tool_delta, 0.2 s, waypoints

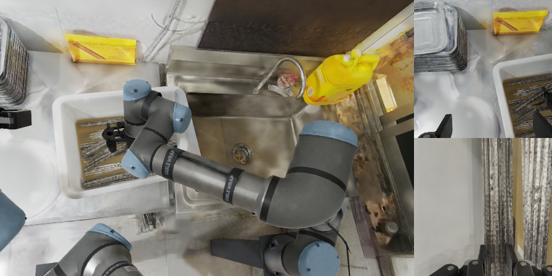R 25 919 198, 9 85 -53, -21 53 82, 26. L -252 539 204, -5 88 47, 100 1 9, 88. Camera 955, 26 91 33, 96 -28 0

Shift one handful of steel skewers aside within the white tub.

R500500499500499500509
